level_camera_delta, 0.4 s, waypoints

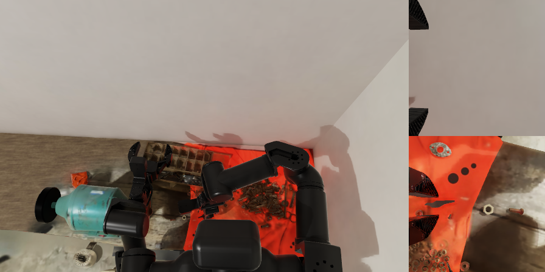R 6 1203 238, -12 99 -3, -23 0 97, 26. L -193 950 457, 9 25 96, 100 -1 -10, 105. Camera 1249, 0 89 46, 100 0 0

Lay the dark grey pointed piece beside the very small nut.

R496530496500499501501
